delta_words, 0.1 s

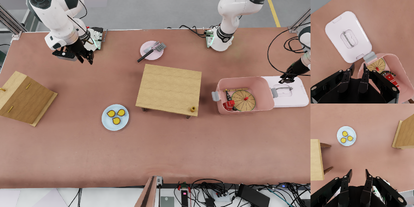R -389 707 503, 0 100 0, -98 0 18, 49. L 739 844 453, -3 100 -2, -49 -3 -87, 35. Camera 1046, -2 94 34, 100 2 0

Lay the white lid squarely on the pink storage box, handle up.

R right 0 close 1 L right 47 down 15 near 6 tipaway 1 ccw 10 tipright 1 close 1
